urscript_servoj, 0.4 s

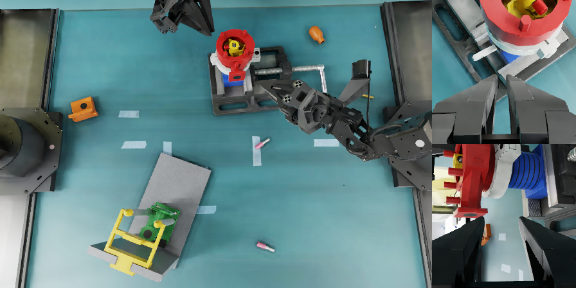R joints 9 0 56 66 -52 44, 96 -95 135, 64 71 -31, -1 -39 -92, 29. L joints 43 21 0 -44 64 90, 229 24 135, -35 -55 -76, -86 50 4, 7. Camera -142 2 673, 23 2 -97, -1 -100 -2
servoj([0.1611, 0.0077, 0.9831, 1.1509, -0.9159, 0.7644]) # right
rq_move(158) # right
servoj([0.7478, 0.3747, 0.0036, -0.7659, 1.1102, 1.5712]) # left
rq_move(231) # left

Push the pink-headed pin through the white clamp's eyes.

servoj([0.0447, -0.1404, 1.0299, 0.9356, -0.5803, 0.5745]) # right
rq_move(157) # right
servoj([0.7481, 0.3747, 0.0024, -0.7659, 1.1102, 1.5718]) # left
rq_move(233) # left
